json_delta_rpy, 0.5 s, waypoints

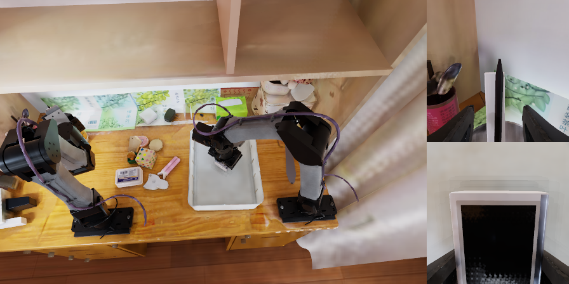R 200 -88 37, 16 -13 -98, -66 -75 -1, 57. L 344 521 164, 77 64 -2, 64 -77 1, 39. Camera -202 -12 858, 50 -3 -86, -6 -100 0

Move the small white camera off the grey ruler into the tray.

{"right": {"position": {"x": -6.1, "y": -1.8, "z": -16.6}, "rotation": {"roll": -0.6, "pitch": 0.7, "yaw": 1.1}, "grip": 0.60}, "left": {"position": {"x": -0.6, "y": 0.5, "z": -3.4}, "rotation": {"roll": 0.1, "pitch": 1.2, "yaw": 0.3}, "grip": 0.44}}
